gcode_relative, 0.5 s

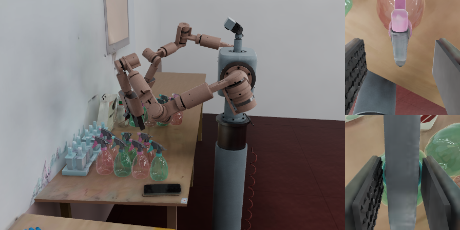R 598 -226 198, 46 -19 -87, -36 -93 0, 25. L 463 243 235, -23 -20 -95, 65 -76 1, 43. Camera 87 1769 861, 13 -93 -34, -99 -14 0

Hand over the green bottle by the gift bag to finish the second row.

T1 G91 G1 X-41.6 Y91.7 Z-0.2 A0.0 B1.7 C17.5 S0.0
T2 G91 G1 X0.4 Y0.6 Z-0.2 A0.0 B-0.4 C-0.1 S43.6
